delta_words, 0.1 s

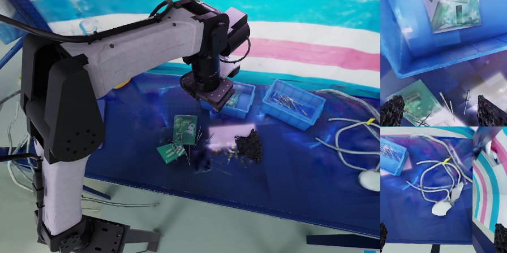R 395 256 141, 8 90 44, 98 2 -21, 94. L 2 485 319, 2 100 4, 78 1 -62, 66. Camera 566, -9 89 46, 100 10 0

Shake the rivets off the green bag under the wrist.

R right 0 L left 22 up 7 near 24 tipaway 1 cw 7 tipright 3 open 1
